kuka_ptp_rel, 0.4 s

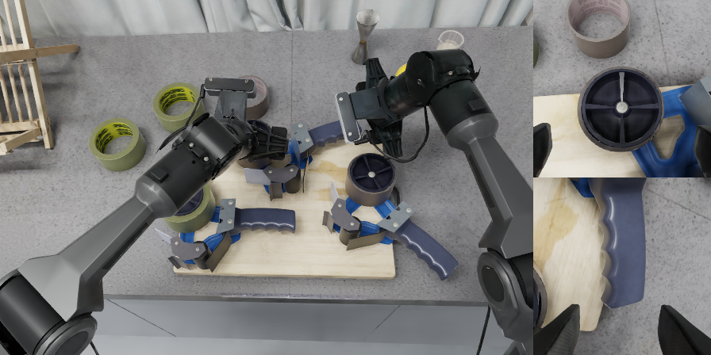R joints 14 107 -103 12 67 -94, 434 -133 111, 33 27 -90, 89 22 39, 51. L joints -38 100 -90 20 55 -38, 396 70 122, 58 -7 -81, -13 -99 0, 98. Camera -3 -19 722, 47 7 -88, 3 -100 -7

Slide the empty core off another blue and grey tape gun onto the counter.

R: PTP_REL {A1 1.37, A2 4.72, A3 -3.14, A4 -1.09, A5 0.04, A6 2.16}
R: GRIP(52.4)
L: PTP_REL {A1 1.02, A2 2.53, A3 2.26, A4 0.75, A5 -4.87, A6 -0.84}
L: GRIP(97.3)
